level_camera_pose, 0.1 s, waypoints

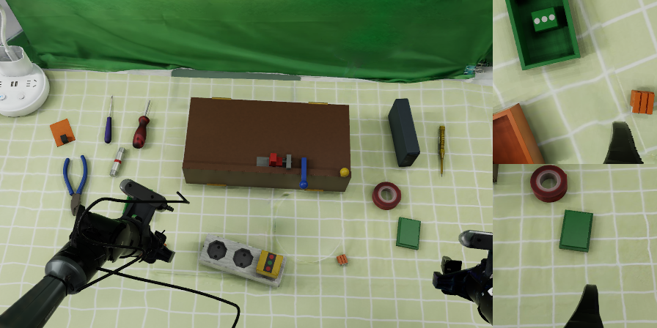R 355 849 212, 4 82 58, 100 0 -7, 58. L -181 950 284, 13 96 25, 90 0 -44, 39. Camera 1027, 0 91 42, 100 0 0
R589712303504582558600500493058 L455738321513596525590500456039

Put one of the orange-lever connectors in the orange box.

R589712303503581558600501493060 L456738321512596523589500454037
